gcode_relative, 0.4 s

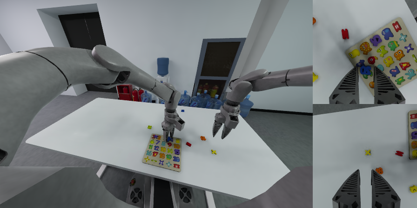R 199 -374 87, 0 0 -100, 34 94 0, 41. L 233 -57 25, 0 0 -100, -70 72 0, 55. Base. Camera -238 26 581, 87 0 -50, 0 -100 -1

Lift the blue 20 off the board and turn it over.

T1 G91 G1 X0.0 Y0.0 Z0.0 A0.0 B0.0 C0.0 S41.0
T2 G91 G1 X3.1 Y1.4 Z-0.4 A0.2 B-0.3 C0.1 S48.5
